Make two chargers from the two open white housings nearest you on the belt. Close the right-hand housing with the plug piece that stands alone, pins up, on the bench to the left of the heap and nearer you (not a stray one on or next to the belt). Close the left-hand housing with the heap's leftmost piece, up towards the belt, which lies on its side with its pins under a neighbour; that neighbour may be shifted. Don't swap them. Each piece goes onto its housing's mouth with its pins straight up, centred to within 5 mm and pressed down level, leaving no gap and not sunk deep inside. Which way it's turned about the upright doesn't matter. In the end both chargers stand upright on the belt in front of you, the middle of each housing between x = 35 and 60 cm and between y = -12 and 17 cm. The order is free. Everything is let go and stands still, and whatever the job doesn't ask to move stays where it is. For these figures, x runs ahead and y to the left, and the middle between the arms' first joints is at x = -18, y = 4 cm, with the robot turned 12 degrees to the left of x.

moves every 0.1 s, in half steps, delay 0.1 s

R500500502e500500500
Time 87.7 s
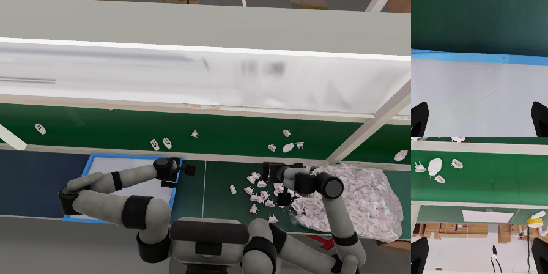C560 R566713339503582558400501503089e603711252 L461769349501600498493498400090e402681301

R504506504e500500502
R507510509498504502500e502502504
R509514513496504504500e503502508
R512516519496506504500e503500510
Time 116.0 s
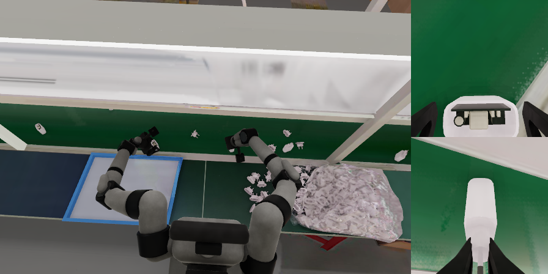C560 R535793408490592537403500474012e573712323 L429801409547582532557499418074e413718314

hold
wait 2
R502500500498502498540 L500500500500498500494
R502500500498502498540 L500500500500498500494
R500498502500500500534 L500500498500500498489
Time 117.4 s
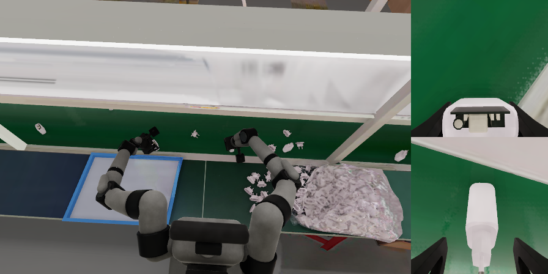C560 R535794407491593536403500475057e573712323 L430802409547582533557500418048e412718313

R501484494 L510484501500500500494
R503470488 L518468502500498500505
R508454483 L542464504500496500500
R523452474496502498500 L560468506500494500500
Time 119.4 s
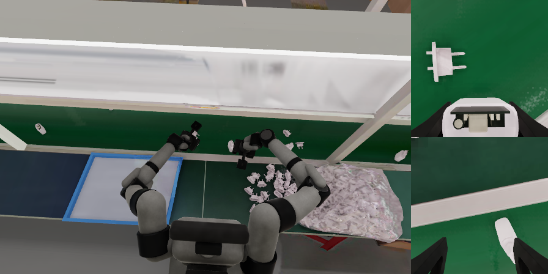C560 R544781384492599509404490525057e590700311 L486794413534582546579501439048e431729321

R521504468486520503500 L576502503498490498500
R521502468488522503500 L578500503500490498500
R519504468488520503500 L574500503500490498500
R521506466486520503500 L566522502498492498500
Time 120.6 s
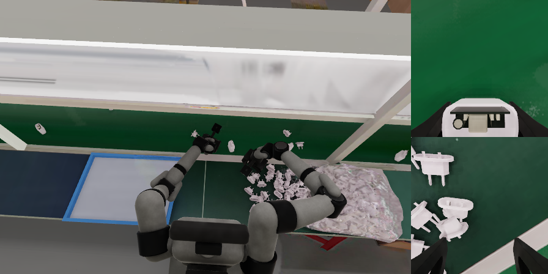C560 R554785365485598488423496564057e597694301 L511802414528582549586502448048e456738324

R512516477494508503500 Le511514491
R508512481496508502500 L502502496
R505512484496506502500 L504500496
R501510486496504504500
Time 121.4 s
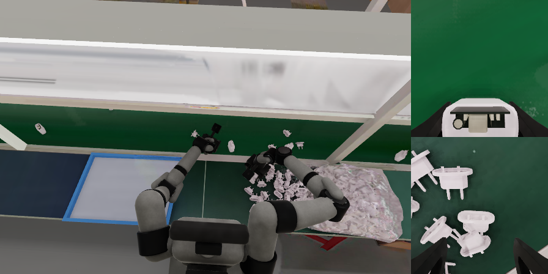C560 R558788360484597483428500570057e599694299 L511802414529582549586501448048e457739322

R499506494
R496504496
R496502498
R496502496
R496502496
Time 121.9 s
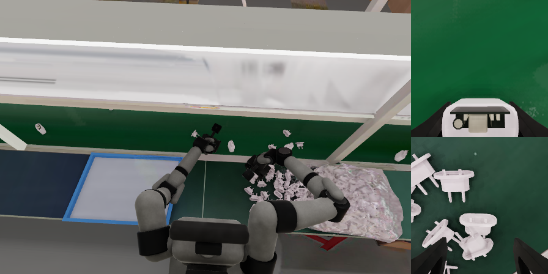C560 R557789359483597482429500570057e599694299 L511802414529582549586501448048e458741322

hold
hold
hold
hold
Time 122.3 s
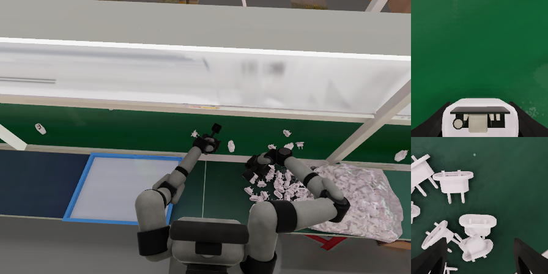C560 R557789359482597483429500571057e599695298 L511802414529582549586501448048e458741321

R500516498500502500500 L500502500500498500527
R500530498500504500500 L500502500500498500526
R500552498500506500500 L498500500500500500517
R498564502500506498500 L496498504
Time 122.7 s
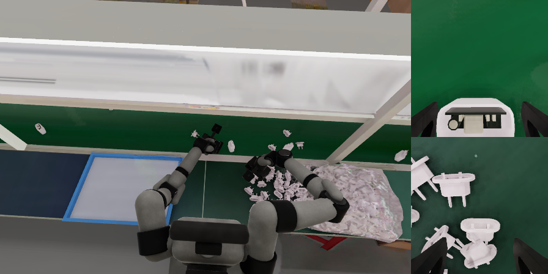C560 R558792358481597483431499572057e599697299 L512803413529582549586500449072e458741321

R496564502 L494486495
R495558506 L491474487
R497530510 L486458479e484524476
R497508506 L479460472e485526472
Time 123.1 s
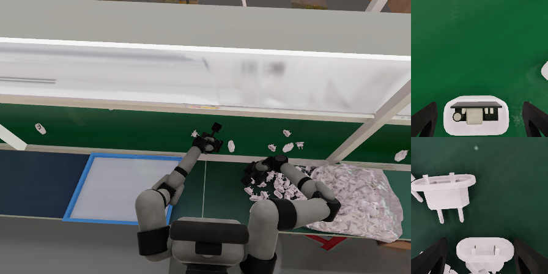C560 R558805357481597482432501574057e597704300 L511797412530582549585500448074e457742320

R499496508 L482472478
R499496510 L485476487
R499496508 L491476491
R499496508 L494472495
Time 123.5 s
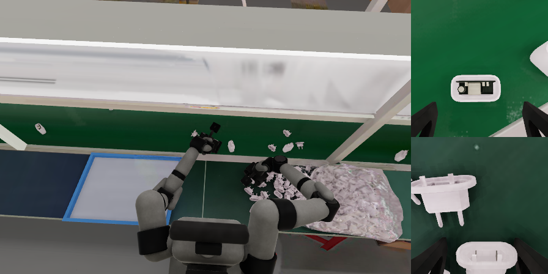C560 R558806357481597482433501574057e596705301 L509790408530582549585500448074e454746316

R499498506 L494478497
R497498506 L492482497e509508493
L492486497e509508493
L500490496
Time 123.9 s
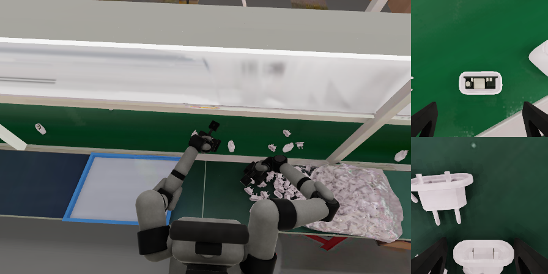C560 R558805358481597482432500574057e596705301 L507786408528582549586501449074e454746316

L506490497
L504490496
L502488496
L502488498
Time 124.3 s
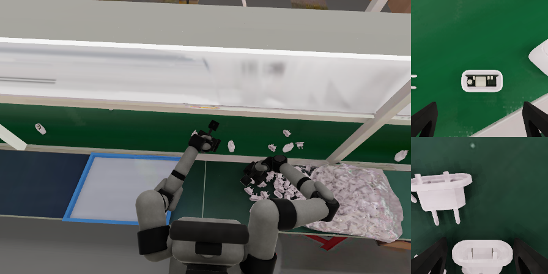C560 R558805358481597482432500574057e596705301 L507785407528582549586501449074e455746315

L502494498
hold
hold
hold
hold
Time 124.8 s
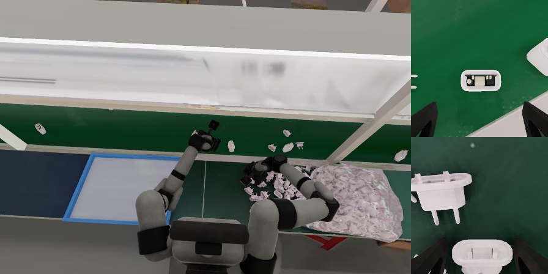C560 R558805358481597483432500574057e596705301 L507784407529582549586501449074e455746315

hold
hold
R502500500500500500494 L478496494500502500500
R500500500500500500494 L457496486500506500500
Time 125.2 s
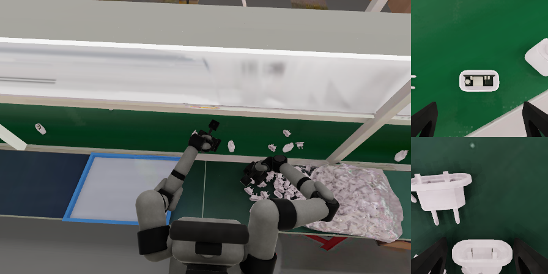C560 R558805358481597483432500574055e596705301 L507782407530582549585500448074e452747314

R500500500500500500489 L432500479502508500500
R500500498500500500489 L422506475500508502500
R500500498500500500489 L448506481
R500500498500500500489 L451502483500506500500
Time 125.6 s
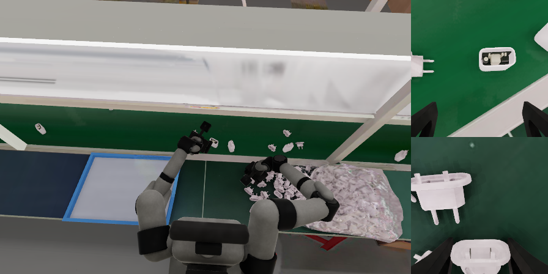C560 R558805358481597483432500574045e596705301 L495782404532581549583501445074e442747311

R500500498500500500494 L448498477500508498500
R500500500500500500494 L426500479502508500500
R500500500500500500494 L430504477502508500500
R494498497500500500505 L438502476502510500500
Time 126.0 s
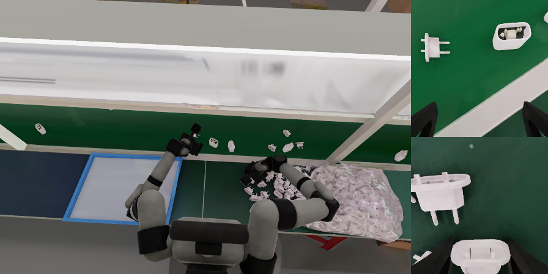C560 R557805358481597483432500574045e596705301 L485780400536581547580500440074e431745307

R489494493 L440500478502508500500e434470474
R477488490 L442500480500508502500e438468476
R471484485 L441500482500506502500
R461468490 L447496483502508500500
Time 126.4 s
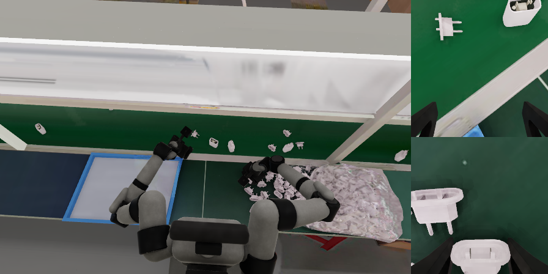C560 R553804357481597483432499573045e597704300 L473780396538580546577500436074e419740301

R454454498498504500500 L452498481502508500500
R470464501 L467502485
R468482501498518498500 L471500487500504500500
R458496498496532498500 L471496485500506498500
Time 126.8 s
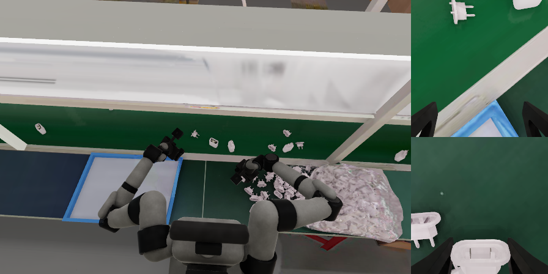C560 R544796357480597485435498576045e597701301 L464779393540580545575500434074e411736296

R442500495496536500500 L461494486500506500500
R444504501498536500500 L465494487
R442508498500536502500 L475488490500506500500
R442510495498536504500 L477484492e475470490
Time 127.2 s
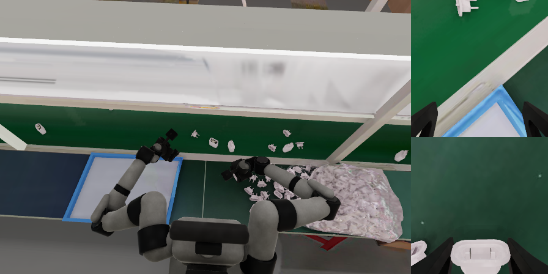C560 R534796359478597492460499592045e595703302 L457776391542580544573500431074e406732292

R440510494498536504500 L476482494
R440510498498536502500 L474482496502502500500
R458508494498522502500 L486492497
R467516493498510502500 L495498493
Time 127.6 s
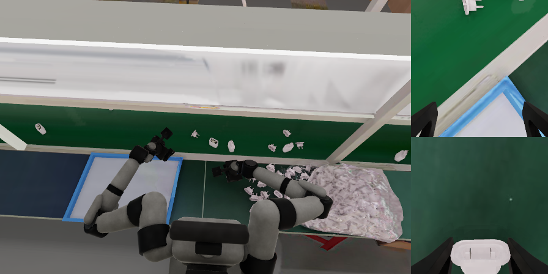C560 R525797359475597497480498598045e593708304 L452773390542579545572501431074e403728291

R474524496498506500500 L494496495
R473526493496506502500 L494494497e488480499
R474522494498506502500 L494494499e488480501
R482518498 L490496501
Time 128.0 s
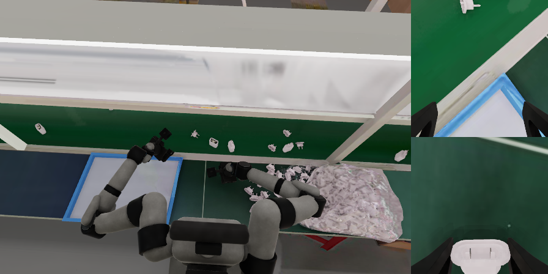C560 R520800359474597497485499599045e590713305 L452772389544579543571499430074e401726290

R486514499 L494496501502502500500
R488512499498504500500 L494496503
R492512497 L494500501
R492512497
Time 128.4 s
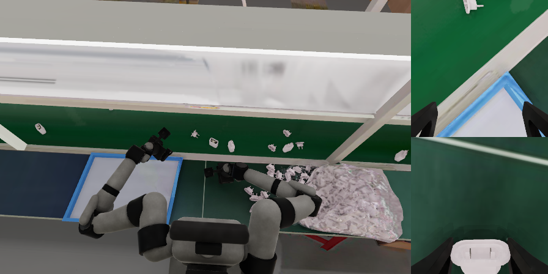C560 R517802359474597497487499599045e588715306 L450771389543579544571500430074e400725290

R492512497 L498500500
R492512499500504500500 L498498500
R494510497 Le494484503
R498506496 Le494486503
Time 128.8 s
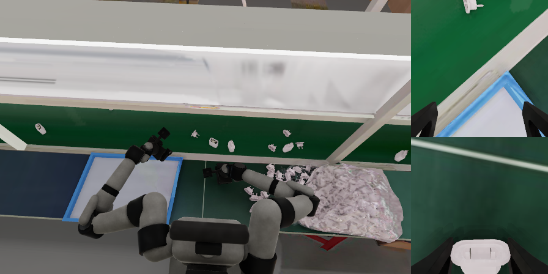C560 R515803359474596498488499599045e587717307 L451771389544579543571500429074e400724290

R500504498 L494502501
R502504498 L496500502
R500504498 L498498502
R500504498
hold
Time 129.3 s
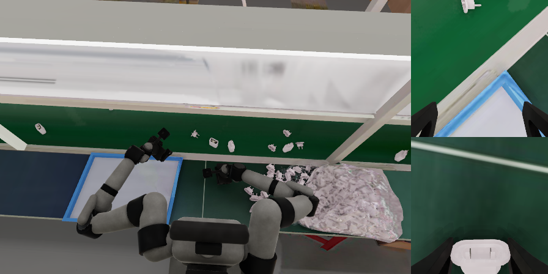C560 R515804359474596498488499599045e587717307 L450771389544579543571499429074e400723290

hold
hold
hold
hold
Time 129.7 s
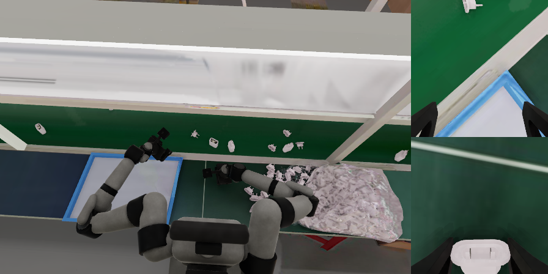C560 R515804359474596497489500599045e587718307 L450771389544579543571500429074e399723290

R500500500500500498516
R500500500500500498516
R500500500500500500511
hold
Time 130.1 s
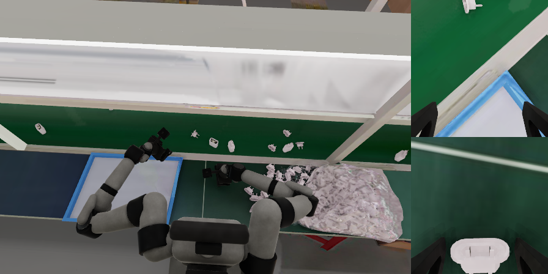C560 R515804359474597498489499599060e587718306 L450771389544579543571500429074e399723290

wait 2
R500498500499500508500
R502498500499498514500
R506498499496500524500
R506498497495500530500
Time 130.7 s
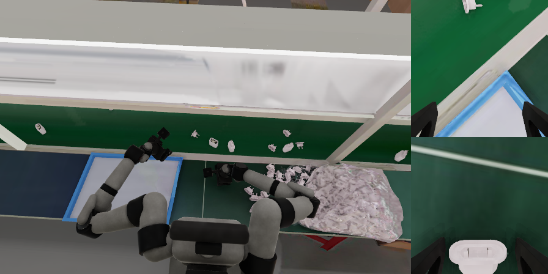C560 R514803359467594497488499599060e588718305 L450771389544579543571500429074e399723290

R511500495495500532500
R511502493493500531500
R511504495493500533500
R509504495495500534500
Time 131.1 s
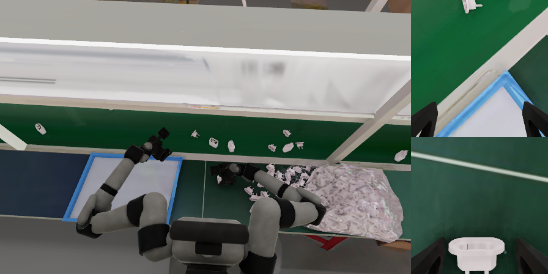C560 R515802360446584495488498599060e592720300 L450771389544579543571500429074e399723290

R509506491493498531500
R505506488493498531500
R505504492493498533500
R503504492493496533500
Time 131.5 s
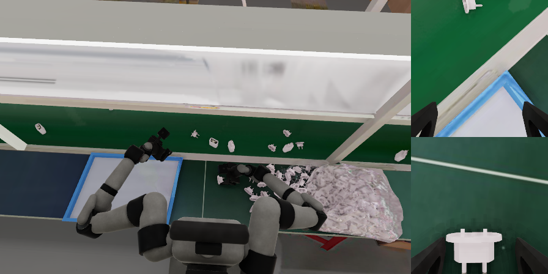C560 R518803360427567492488498599060e592724296 L450771389544579543571500429074e399723290

R499504492494498520500
R491500491497498508500
R492494495
R492494495
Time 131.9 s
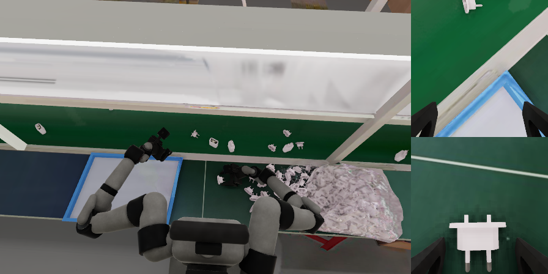C560 R519804360422562491488500599060e592727295 L450771389544579543571500429074e399723290

R492494495
R494494495
R496496498
R496500498
hold
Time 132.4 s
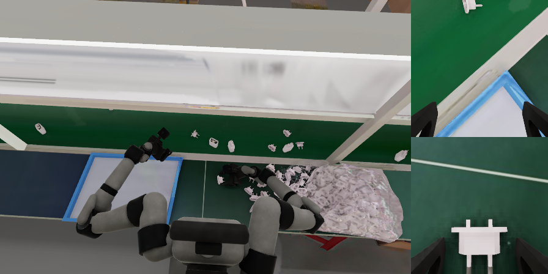C560 R518804359421561490487500599060e592727295 L450771389544579543571500429074e399723290

hold
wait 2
R502500500500500500494
R500500500500500500494
R500500500500500500489
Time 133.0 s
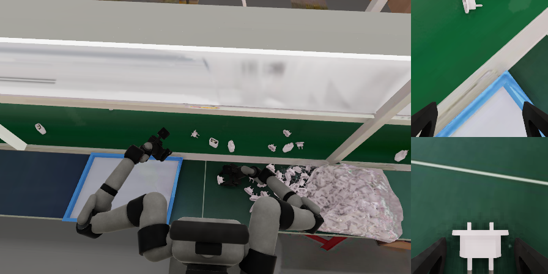C560 R518804359421561490487500599054e591727295 L450771389544579543571500429074e399723290

R500500500500500500489
R502500500500500500489
R500500500500500500489
R500500500500500500489
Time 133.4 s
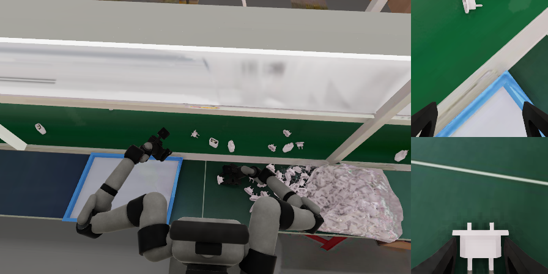C560 R518804359421561490487500599036e591727295 L450771389544579543571500429074e399723290

R500500500500500500489
R500500500500500500489
R500500500500500500489
R502500500500500500494
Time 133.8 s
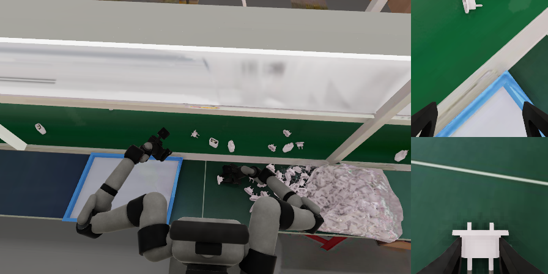C560 R518804359421561490487500599031e591727295 L450771389544579543571500429074e399723290

R500500500500500500494
R500484500500500500494
R500468502500500498505
R500460516507496487500
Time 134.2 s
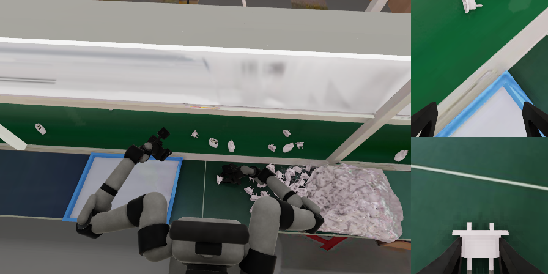C560 R517801359421560489486499599031e592726295 L450771389544579543571500429074e399723290

R505460533517492473500
R500464544523490468500
R497472548525490466500
R498478546523490466500
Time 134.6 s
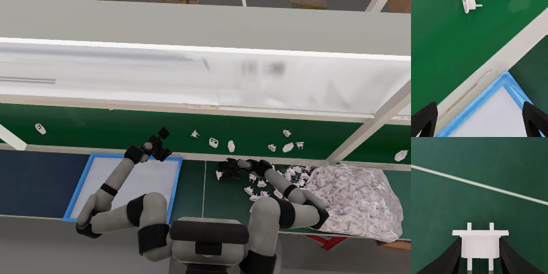C560 R517795363433574491479493597031e593720298 L450771389544579543571500429074e399723290

R490474545525490470500
R491472547525488470500
R494474546523488468500
R492474543523488468500
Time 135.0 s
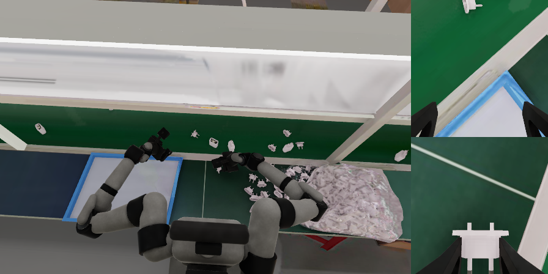C560 R516791372454589500467483593031e591715305 L450771389544579543571500429074e399723290

R490472543523488468500
R492474541521488468500
R492474543523488468500
R492478545523488468500
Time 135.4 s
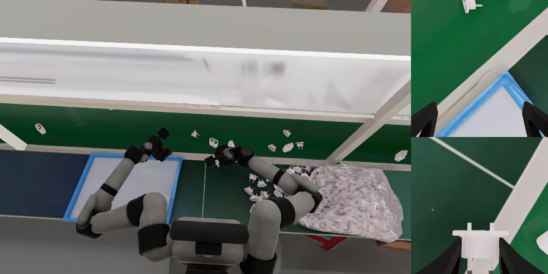C560 R514787380475596511454478586031e586711311 L450771389544579543571500429074e399723290

R494482544523490468500
R494484544523490468500
R492486543523488470500
R492488545523490470500
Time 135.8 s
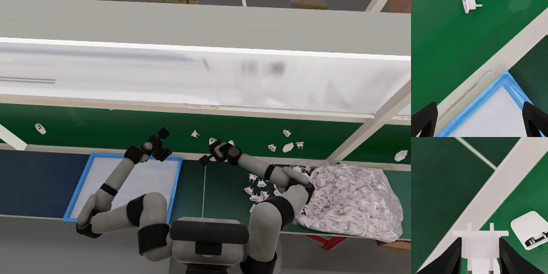C560 R513785386493597523443477579031e581709316 L450771389544579543571500429074e399723290

R494490544523490468500
R492492543523488468500
R490492543523488468500
R492496543523490470500
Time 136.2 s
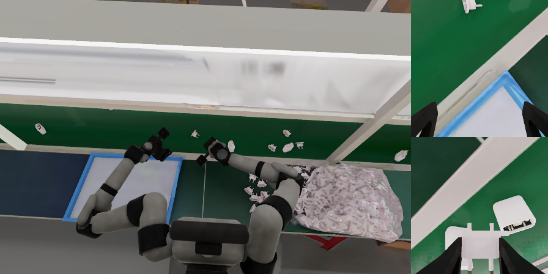C560 R512785395514591539430481569031e571708322 L450771389544579543571500429074e399723290

R490498543523488470500
R492500543523488468500
R490498543523488470500
R489494527516494483500
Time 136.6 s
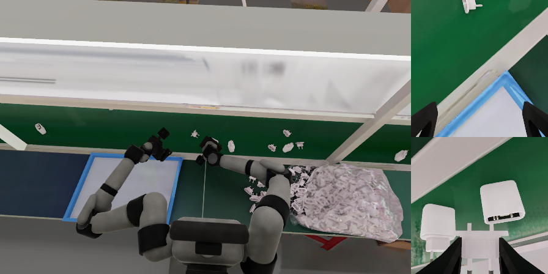C560 R511787402528581552422488561031e563708326 L450771389544579543571500429074e399723290

R492494525513496485500
R495496530516494481500
R494500526516492481500
R491498513509496491500
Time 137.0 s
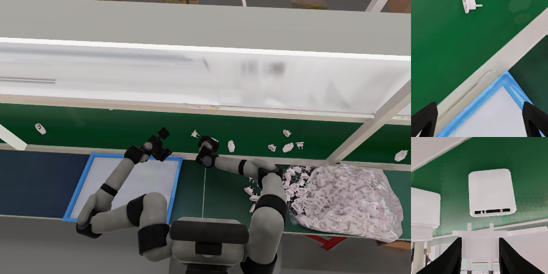C560 R510787407535571561418493556031e557710328 L450771389544579543571500429074e399723290

R495498512507498493500
R499500514509498491500
R499502512509496489500
R495502510507496491500
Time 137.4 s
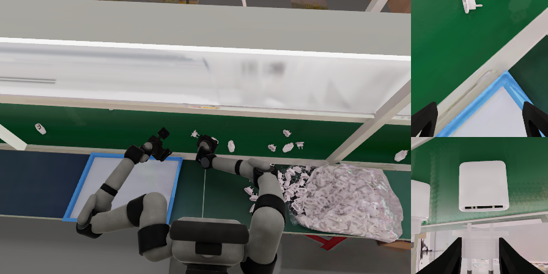C560 R510787409538566565416496553031e553710328 L450771389544579543571500429074e399723290

R495500514509496491500
R497500514509496491500
R495502508505498494500
R496498504
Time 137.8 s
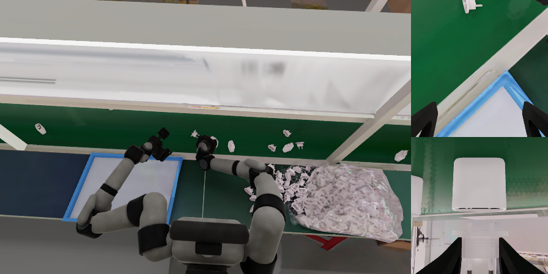C560 R509788412540560569414499551031e550712329 L450771389544579543571500429074e399723290

R498496502
R500496502
R500496502
R502496502
hold
